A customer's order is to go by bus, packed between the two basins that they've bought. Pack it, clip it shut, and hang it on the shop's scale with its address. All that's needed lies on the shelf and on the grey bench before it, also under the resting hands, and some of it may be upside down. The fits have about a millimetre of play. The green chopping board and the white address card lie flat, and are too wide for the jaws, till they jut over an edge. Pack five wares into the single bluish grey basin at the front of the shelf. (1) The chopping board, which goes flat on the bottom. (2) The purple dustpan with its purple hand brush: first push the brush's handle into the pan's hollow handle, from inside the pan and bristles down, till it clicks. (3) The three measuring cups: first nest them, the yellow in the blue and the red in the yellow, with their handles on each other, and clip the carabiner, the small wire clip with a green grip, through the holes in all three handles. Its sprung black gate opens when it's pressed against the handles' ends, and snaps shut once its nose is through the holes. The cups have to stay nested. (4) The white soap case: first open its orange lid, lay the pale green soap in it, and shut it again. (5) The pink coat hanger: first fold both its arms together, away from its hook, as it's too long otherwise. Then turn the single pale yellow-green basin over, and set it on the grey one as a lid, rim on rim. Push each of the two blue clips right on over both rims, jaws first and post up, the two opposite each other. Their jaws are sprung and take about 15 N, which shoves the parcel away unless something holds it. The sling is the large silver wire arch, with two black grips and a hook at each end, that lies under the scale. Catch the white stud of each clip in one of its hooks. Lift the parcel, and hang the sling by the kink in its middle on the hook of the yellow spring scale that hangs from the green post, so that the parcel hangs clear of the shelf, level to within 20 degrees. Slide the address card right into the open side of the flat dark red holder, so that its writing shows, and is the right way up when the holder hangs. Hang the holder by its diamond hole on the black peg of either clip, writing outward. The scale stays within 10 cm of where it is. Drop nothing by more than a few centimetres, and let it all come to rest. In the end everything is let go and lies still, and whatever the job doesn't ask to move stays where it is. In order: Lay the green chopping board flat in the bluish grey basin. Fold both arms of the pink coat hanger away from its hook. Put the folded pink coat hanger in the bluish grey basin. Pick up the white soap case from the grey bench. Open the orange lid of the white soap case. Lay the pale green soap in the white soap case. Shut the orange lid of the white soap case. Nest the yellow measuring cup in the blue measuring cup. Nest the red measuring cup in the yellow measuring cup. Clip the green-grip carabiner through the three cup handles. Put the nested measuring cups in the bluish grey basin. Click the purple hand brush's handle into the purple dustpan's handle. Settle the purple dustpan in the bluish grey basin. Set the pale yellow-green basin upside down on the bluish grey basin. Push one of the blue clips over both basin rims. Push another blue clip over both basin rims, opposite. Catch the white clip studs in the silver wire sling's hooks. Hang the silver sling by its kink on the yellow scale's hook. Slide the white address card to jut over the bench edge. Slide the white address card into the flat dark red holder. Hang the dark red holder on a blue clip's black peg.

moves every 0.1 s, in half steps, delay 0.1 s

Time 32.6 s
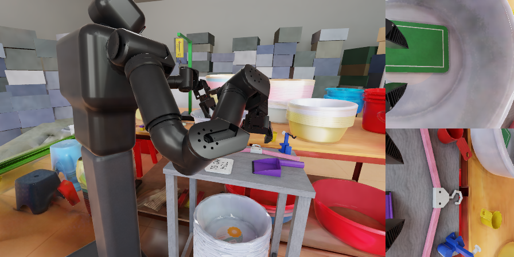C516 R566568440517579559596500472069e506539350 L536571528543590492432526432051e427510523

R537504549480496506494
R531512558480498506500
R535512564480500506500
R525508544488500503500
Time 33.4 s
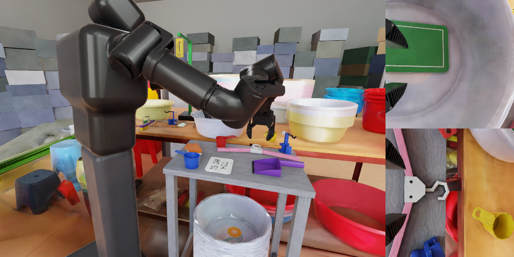C516 R578573461510592537596501472063e532519376 L536572528543590492432526432051e427510523

R510508537490502502500
R511510533491502500500
R505508533490500502500
R507506525493502501500
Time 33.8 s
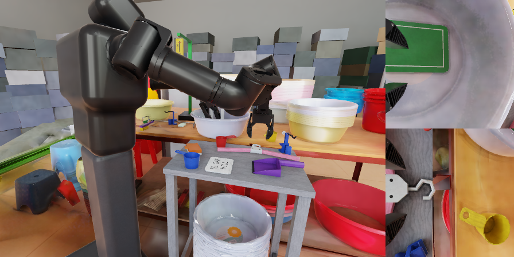C516 R580575468508595530596501471063e535514388 L536572528543590492432526432051e427510523

R506504522496502500500
R504506515495502502500
R503504512e506476522
R503502512496500498500e506476516
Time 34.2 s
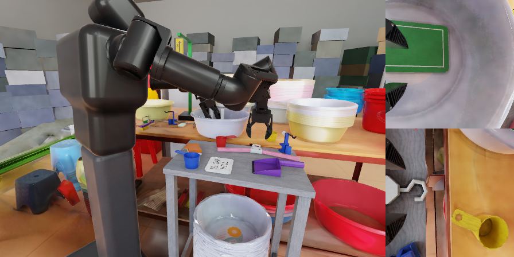C516 R579577473507596528596502470063e535511395 L536572528543590492432526432051e427510523

R508500506
R503502512497500501500
R501504512
R503500508
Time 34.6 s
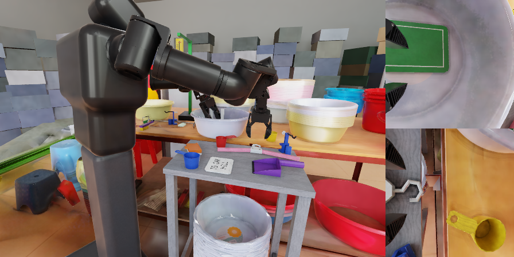C516 R581577474508596526595500470063e535508398 L536572528543590492432526432051e427510523

hold
hold
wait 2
R501524507498500499500
R501548512
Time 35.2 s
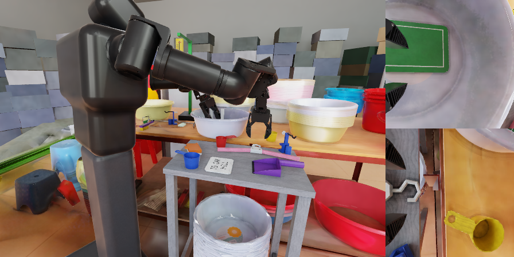C516 R582578476508596526595500470063e535509400 L536572528543590492432526432051e427510523

R497550507
R500538500
R503530503
R503532503
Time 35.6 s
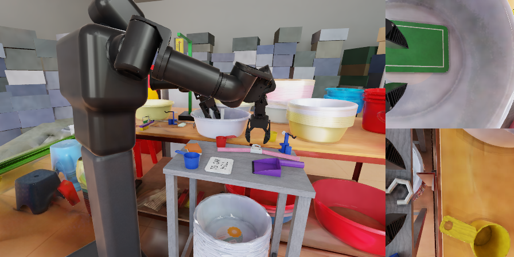C516 R582586477508596525595500470063e533511402 L536572528543590492432526432051e427510523

R500522500497500501460e499496508
R497510497497500501460e502492505
R503498499499502497460
R503498499500502500460
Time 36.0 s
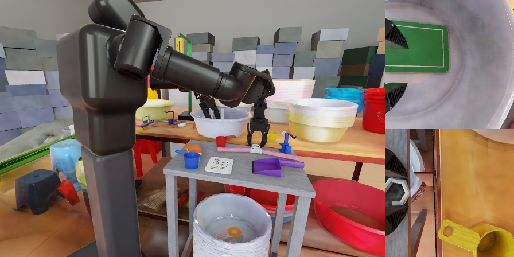C516 R582589477509597524595499469042e533511404 L536572528543590492432526432051e427510523

R500500500500500500460
R500500500500500500460
R500480500
R500460500
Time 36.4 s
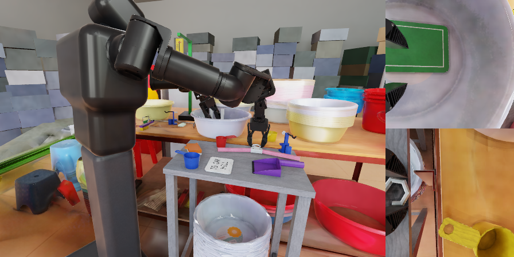C516 R581588477508597523595500469042e533510404 L536572528543590492432526432051e427510523

R503448503
R500446504
R501468503
R501488503
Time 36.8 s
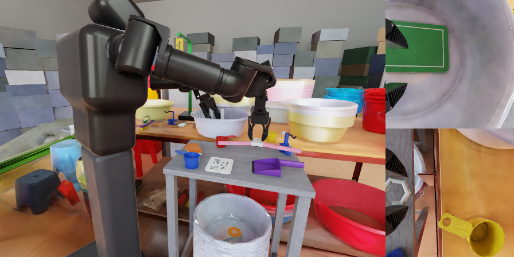C516 R582579478508597524595499469042e534507403 L536572528543590492432526432051e427510523

hold
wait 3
L503496497499498497500e500502500
L512486488492494494500e501504498
L524472476478488490500e505508493
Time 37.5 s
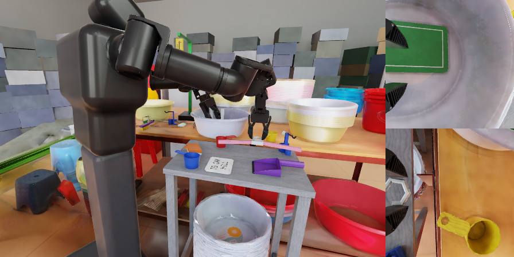C516 R582579478508597524595500469042e535506403 L537571527544589491433526430051e427511523

L537456466469482486500e509510491
L541444461460478482500e510514487
L540434459452474481500e508518486
L537430460445472482500e506520485
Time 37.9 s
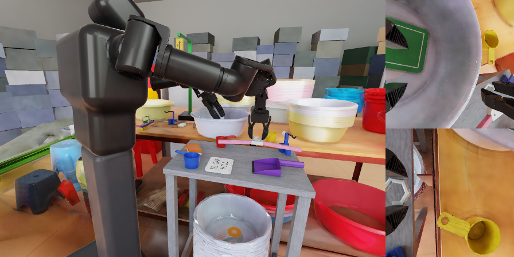C516 R582579478508597524595500469042e535506403 L544560519557578475448510415051e428514521

L535424461439472484500e510520483
L527422468437472485500e508522482
L518422473435474489500e505524483
L509424480434478491500e504524482
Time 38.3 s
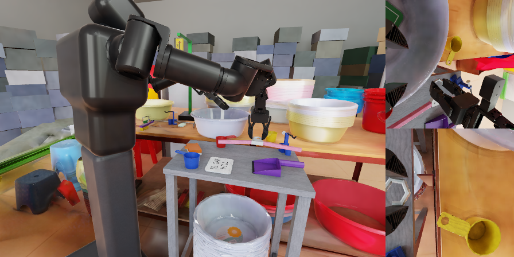C516 R582579478508597524595500469042e535506403 L550544512571556456465473410051e429518518

L503426484437482490500e503526484
L494434493440486491500e501526483
L488442497446490494500e501522483
L487448501452492494500e499518487
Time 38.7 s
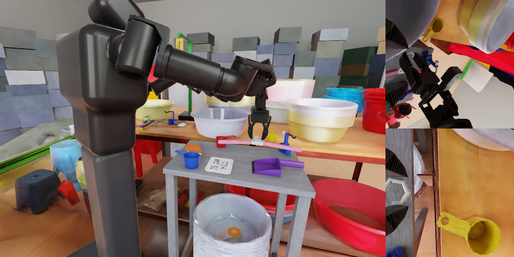C516 R582579478508597524595500469042e535506403 L549529509578529445471439426051e429523515

L488458503460496496500e500516489
L489472504471498496500e500512489
L493482501484498497500e501510494
L498496499494498499500e499506497
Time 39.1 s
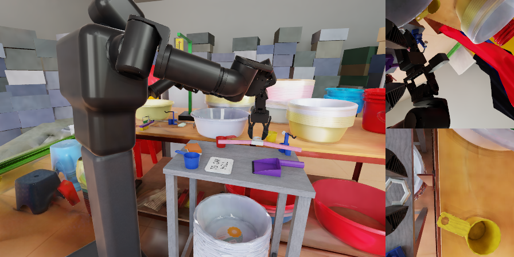C516 R582579478508597524595500469042e535506403 L546523510580515442471425440051e429525513

L502496496
hold
hold
hold
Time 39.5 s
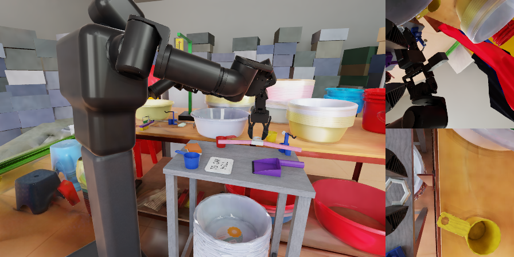C516 R582579478508597524595500469042e535506403 L546522510580515442471425441051e426527514

L483504514496502498500e485506509
L430512550485502495500e449522526
L367520592474502495500e403538542
L331520605470502493500e378540544
L339508587475502491500e382530535
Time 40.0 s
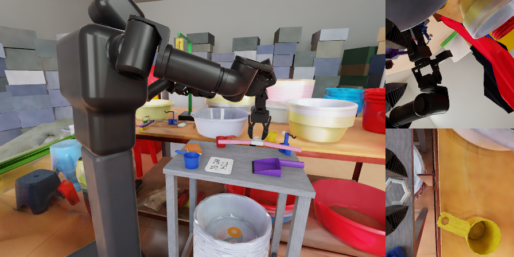C516 R582579478508597524595500469042e535506403 L523523524579500438464418455051e415531519

L390506552485500495500e417518520
L454504519e466508507
L490502502
hold
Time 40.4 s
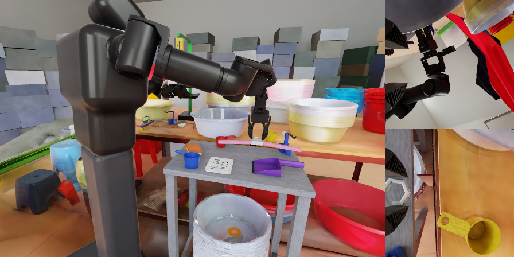C516 R582579478508597524595500469042e535506403 L509524531579494438463416461051e400533523

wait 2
L472500518508498501500e477494512
L413496553527496508500e425480532
L367492575542492514500e387462544
L389490554536494513500e403464532
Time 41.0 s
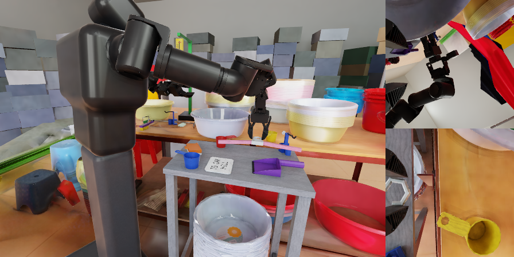C516 R582579478508597524595500469042e535506403 L493523540580508441468422446051e392531527

L451498518516500507500e458482512
L491504500
L502504496
hold
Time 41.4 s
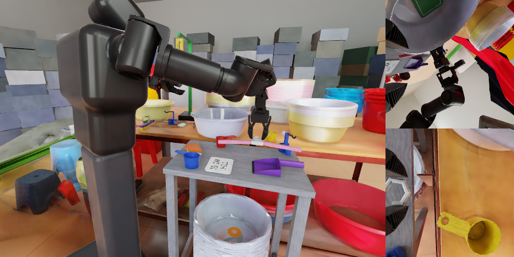C516 R582579478508597524595500469042e535506402 L487523542580515442471425441051e383527530

hold
R490468507513498510490
R479436513526498520490
R482416516532500523490
R478414521532500523490
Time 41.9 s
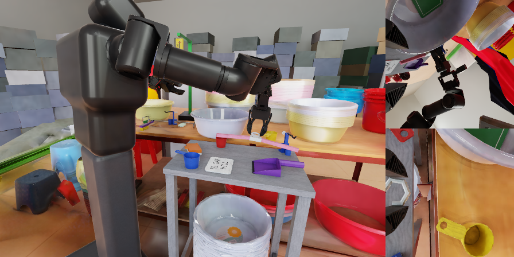C516 R577569479496592538594516471042e536504397 L487523542580515442471425441051e383527530

R477412523532500521490
R475412526532500521490
R475414533532500521490e506482476
R476412540534500522490e505482483
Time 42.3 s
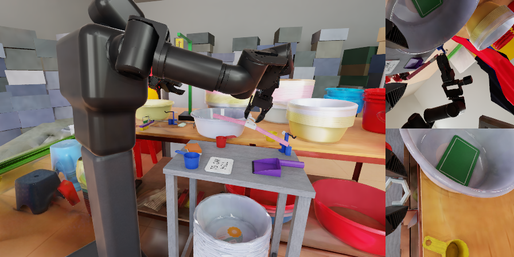C516 R571551485480579559590538478042e538502391 L487522542580515442471425441051e383527530

R486410537533500519490
R481410542532500521490
R482410545534500522490
R482412547535500520490
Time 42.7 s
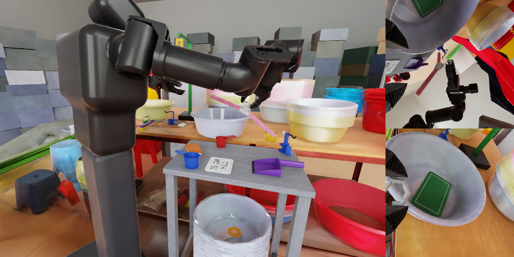C516 R567532494470559575583555490042e538501389 L487522542580515442471425441051e383527530

R483414543535502520490
R483416543535500520490
R487420540533500519490
R487420540535500520490
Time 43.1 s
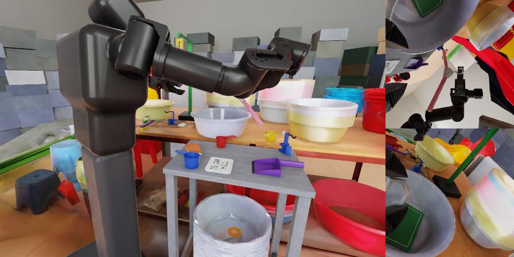C516 R563514503463533587574567505042e538503391 L487522542580515442471425441051e383527530

R489428535535500520490
R489438530534500522490e494520508
R490460528534498522490
R491488526531498520490
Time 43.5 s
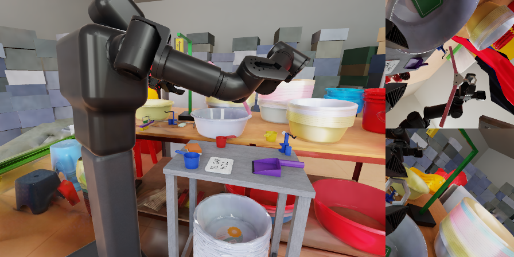C516 R561500509460504592564573525042e536509393 L487522542580515442471425441051e383527530

R488516521528500526490
R492528514529500528490
R491544509527502527490
R492546508526502529490
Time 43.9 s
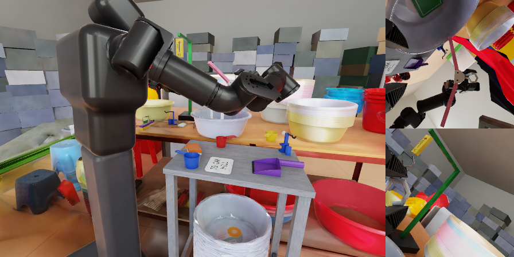C516 R559504513462477590550577540042e532519395 L487522542580515442471425441051e383527530

R495530502514500517490
R497526501512502516490
R498518499519504517490
R490534502513502519490
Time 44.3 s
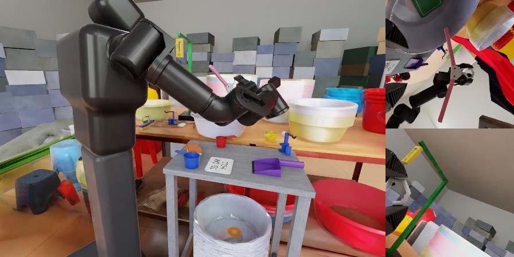C516 R557510513467461586540577550042e527527396 L487522542580515442471425441051e383527530

R496516498508502512490
R499510497509502509490
R498510499509502509490
R496516500507500510490
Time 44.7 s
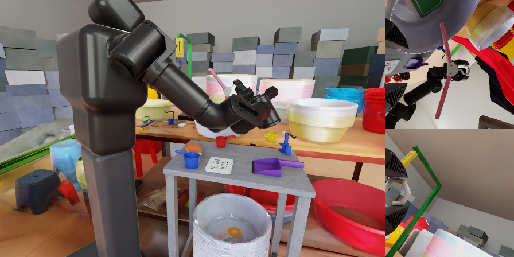C516 R557514513472454584535577554042e523532397 L487522542580515442471425441051e383527530

R496510498507500510490
R498508499507502510490e482520512
R496510498509502509490e480520511
R499508497509502509490
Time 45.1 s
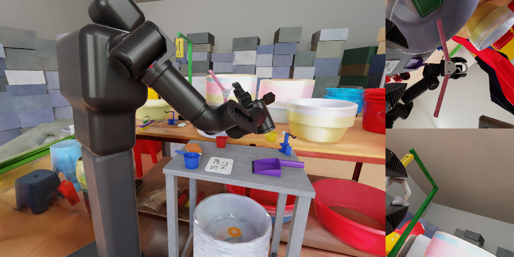C516 R556516513475448582530576558042e520536398 L487522542580515442471425441051e383527530

R500508500
hold
hold
hold
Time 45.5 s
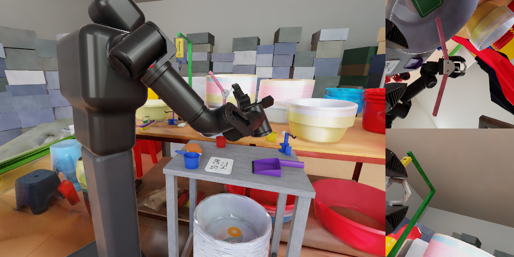C516 R556517513477446581529576559042e519537399 L487522542580515442471425441051e386529528

L523508493488498497500e517514490
L576526472461496489500e554540471
L613546452440496487500e579554454
L594550456450496493500e567544457
L541528481477498498500e531518479
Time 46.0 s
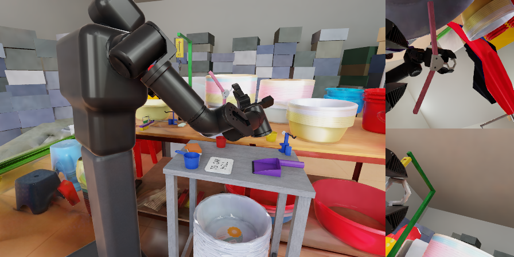C516 R556517513477446581529575559042e519537399 L505529534582491443466412465051e394534524

L505506502
L499500506
L500500504
L500500504
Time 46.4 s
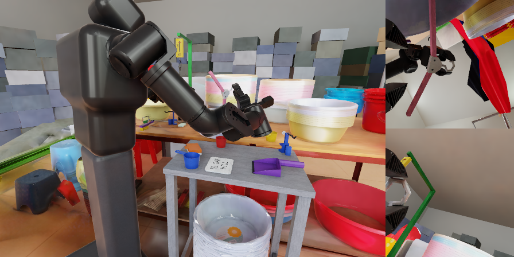C516 R556517513477446581529575559042e519537399 L506530534582490443466412467051e401535521

L498500504
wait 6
L546494479509502504500e532488501
L649478426535504509500e604458498
L719446371557508510500e654426487
L674434378550510505500e629426485
L575460444524506500500e558458493
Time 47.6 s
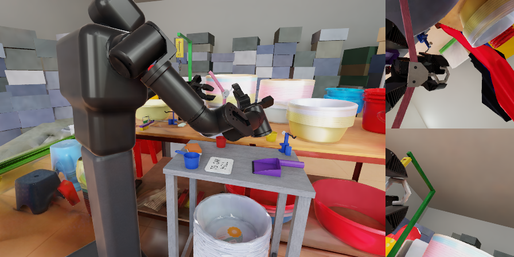C516 R556517513477446581529575559042e519537399 L540523515580513441470424443051e416528520

L514492493
L501504503
hold
hold
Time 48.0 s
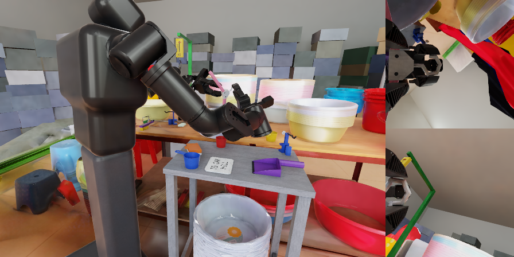C516 R556517513477446581529575559042e519537399 L541522514580514441470425441051e422524520

L504502495500500500540
L510504491500500500540
L513504490500500500534
L512504488502500501516e499490506
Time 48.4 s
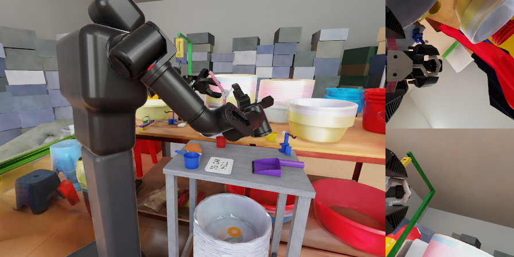C516 R556517513477446581529575559042e519537399 L543522513580514442470425441088e422524520

L517502486502500501506e501486507
L518508488
L522506484
L524504480
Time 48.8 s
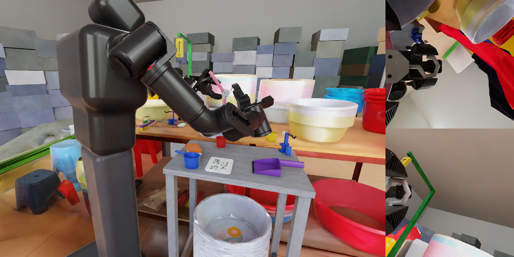C516 R556517513477446581529575559042e519537399 L546523511580515442470425440094e424522520

L524502480
L522502484e510484502
L523502482e509482504
L522510486
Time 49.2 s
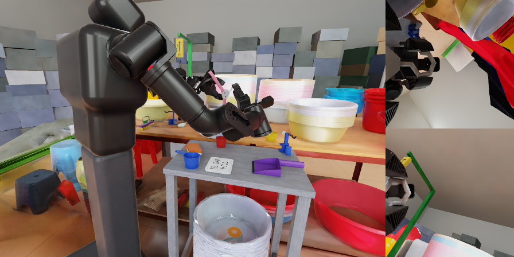C516 R556517513477446581529575559042e519537399 L551523507580514442470425441094e427521518

L522508484
L521504481
R508494501 L502506486
R516488503 L487510490e480508511
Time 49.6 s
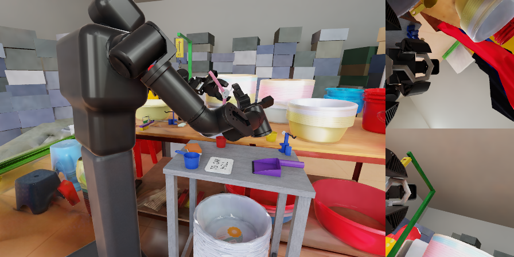C516 R557517513477446581529576559042e519536400 L554524504580515442470426440094e427520518

R519484506 L477516492e472512514
R525484507 L474528489
R531480505 L475530482
R529476504 L473530482
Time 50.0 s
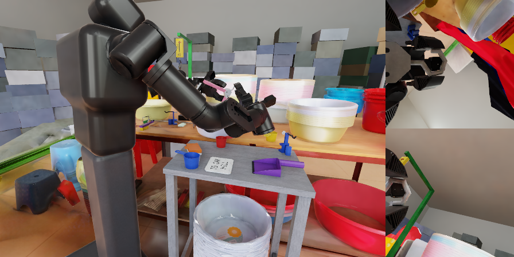C516 R560515514477446581528576559042e521533402 L550526503581514442470426440094e423523520

R524480506 L475526487
R519484506 L476522490
R514488504 L484516491e481504509
R514490504 L486514492e482500512
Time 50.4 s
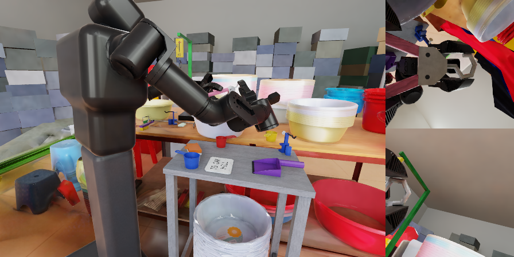C516 R564512515477446581529576559042e524529405 L546529501580513442470425441094e418527520

R514490504 L484516493
R514488504 L484512493
R507494503 L486510498501502503486
R501498503 L488504503499502502486
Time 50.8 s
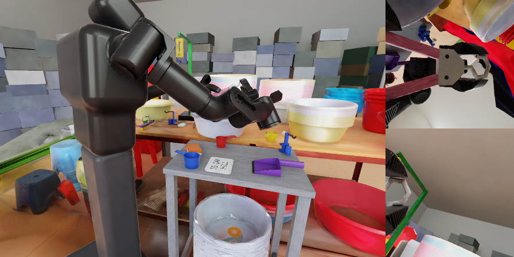C516 R567510515477445581529575559042e525526407 L543532501580515442470425440092e415528521

L489498506500500500488
L491496505500500500493
L491498505
L493498506500500500484
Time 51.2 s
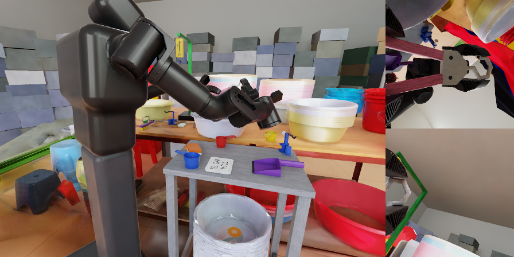C516 R567510515477445581529575559042e525526407 L542531502580515442470425440080e414528522

L493496506500500500485
L494496504500500500488
L494498504500500500495
L494498504
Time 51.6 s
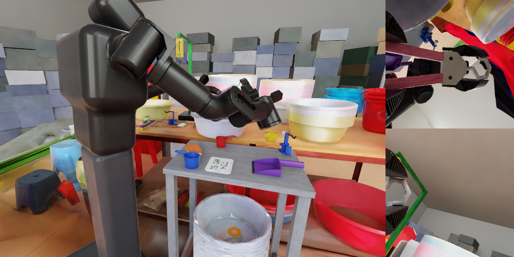C516 R566510515477445581529575559042e525526407 L541531503580515442471425440066e413527523

L494498504e491492509
L494498504500502500489e491492509
L494498504503502499489
L496496505500500500491
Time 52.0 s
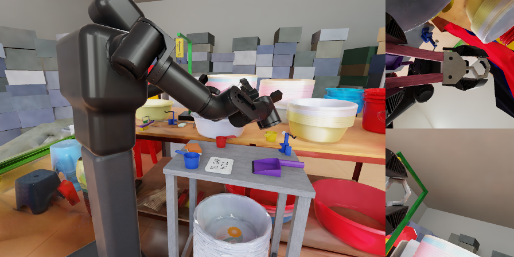C516 R566510515477446581529575559042e525526407 L539531504580515441470425440059e412526524

L494496504
L494496504
L493496506
L497498503
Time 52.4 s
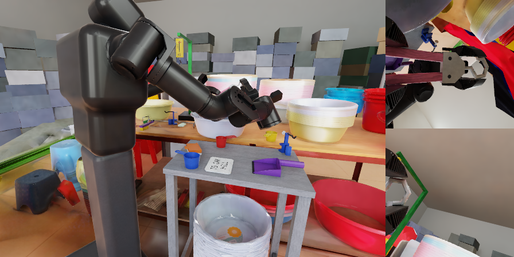C516 R566510515477446581529575559042e525526407 L539530505580515442471425440055e411526524

L497500501500500500460
L498500499500500500460
L498500499500500500460
L498500499500500500460
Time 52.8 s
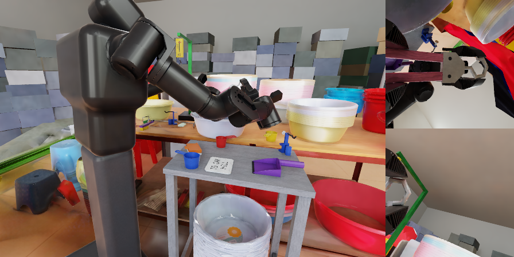C516 R566510515477446581529575559042e525526407 L538530505580515442471425440050e411526525

L500500500500500500460
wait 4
R500500500500500500520
R500500500500500500520
R500500500500500500518
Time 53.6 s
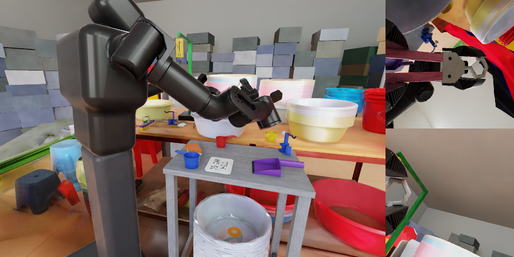C516 R566510515477446581529575559053e525526407 L538530506580515442471425440050e411526525

R500500500500500500508
hold
hold
hold
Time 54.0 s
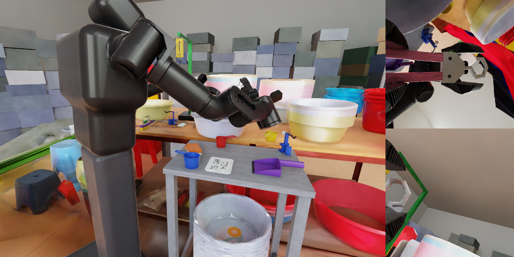C516 R566510515477446581529575559061e525526407 L538530505580515442471425440050e411526525

hold
R506512481
R511522465
R512530464
R504520480
R503516484
